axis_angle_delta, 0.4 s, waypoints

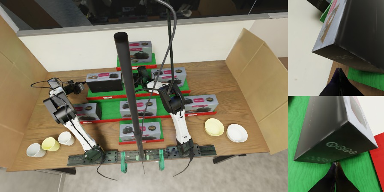R 499 88 148, 46 81 -37, 71 -8 70, 0. L 488 379 160, 67 -69 -26, -58 -27 -77, 0. Camera -188 -26 972, 54 -1 -84, -6 -100 -3

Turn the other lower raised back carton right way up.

right position: -1.4 2.1 -0.9; rotation: 0.23 -0.10 0.97 3.5
left position: -0.3 -2.1 -3.1; rotation: -0.69 0.48 -0.54 4.9
